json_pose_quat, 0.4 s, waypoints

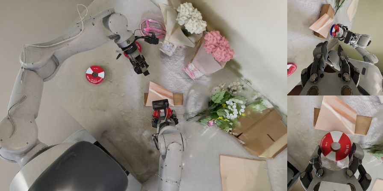R 391 -41 83, 30 40 -86, 78 -62 -1, 94. L 466 142 218, -16 -78 -61, -7 -61 79, 27. Camera 276 -26 1368, 10 9 -99, 67 -74 0
{"right": {"position": [0.391, -0.041, 0.083], "rotation": [0.119, -0.870, -0.418, -0.231], "gripper": 0.094}, "left": {"position": [0.466, 0.142, 0.218], "rotation": [0.438, 0.895, -0.065, -0.057], "gripper": 0.027}}

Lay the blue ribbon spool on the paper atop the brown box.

{"right": {"position": [0.416, -0.019, 0.094], "rotation": [0.116, -0.869, -0.422, -0.232], "gripper": 0.070}, "left": {"gripper": 0.028}}
